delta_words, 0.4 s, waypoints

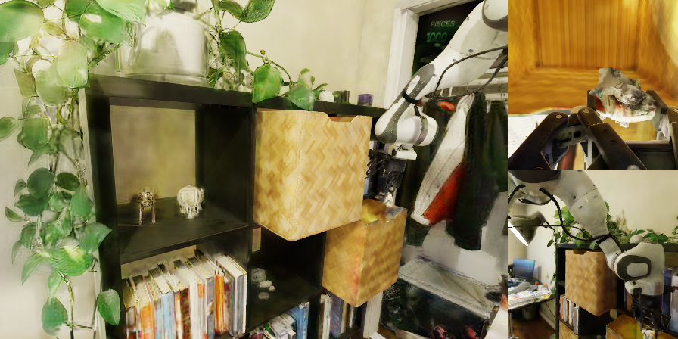R 519 269 941, -7 99 8, 81 1 59, 51. Camera 646, 1 18 98, 100 -3 0

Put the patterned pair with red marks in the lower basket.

R left 12 down 169 away 16 tipaway 3 cw 1 tipleft 1 close 40
